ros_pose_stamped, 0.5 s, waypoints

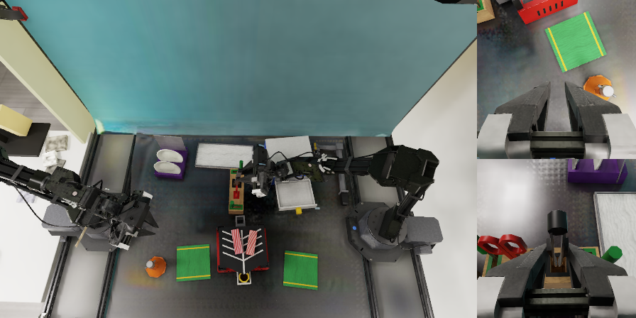R 153 10 112, 0 85 -52, 100 0 -1, 17. L -59 251 213, -15 -55 -82, -97 26 0, 14. Camera -232 8 1034, 44 1 -90, 4 -100 1
right_pose: {position: {x: 0.1529, y: 0.0102, z: 0.1122}, orientation: {x: -0.617, y: -0.616, z: -0.344, w: 0.348}}
right_gripper: {position: 0.0171}
left_pose: {position: {x: -0.0591, y: 0.2511, z: 0.2135}, orientation: {x: 0.580, y: -0.757, z: 0.182, w: 0.239}}
left_gripper: {position: 0.0140}

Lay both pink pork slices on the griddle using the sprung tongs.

right_pose: {position: {x: 0.1521, y: 0.0102, z: 0.0971}, orientation: {x: -0.617, y: -0.616, z: -0.343, w: 0.350}}
right_gripper: {position: 0.0024}
left_gripper: {position: 0.0152}
